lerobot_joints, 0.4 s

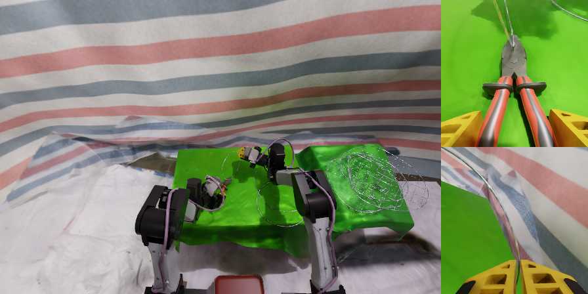R joints 10 141 89 46 -53 -42, 564 3 96, 45 89 -6, 72 -32 61, 3. L joints -6 112 37 40 28 18, 409 104 -3, 66 -55 -50, -64 -77 0, 54. Camera -54 67 790, 68 3 -73, 4 -100 -1
{"right_j1.pos": 9.9, "right_j2.pos": 140.7, "right_j3.pos": 89.0, "right_j4.pos": 46.4, "right_j5.pos": -53.4, "right_j6.pos": -41.7, "right_grip.pos": 3, "left_j1.pos": -6.5, "left_j2.pos": 111.9, "left_j3.pos": 37.0, "left_j4.pos": 40.3, "left_j5.pos": 28.2, "left_j6.pos": 18.2, "left_grip.pos": 57}

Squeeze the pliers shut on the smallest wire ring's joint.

{"right_j1.pos": 9.9, "right_j2.pos": 140.9, "right_j3.pos": 89.3, "right_j4.pos": 46.7, "right_j5.pos": -54.6, "right_j6.pos": -41.7, "right_grip.pos": 0, "left_j1.pos": -6.6, "left_j2.pos": 111.9, "left_j3.pos": 37.0, "left_j4.pos": 40.3, "left_j5.pos": 28.1, "left_j6.pos": 18.2, "left_grip.pos": 69}
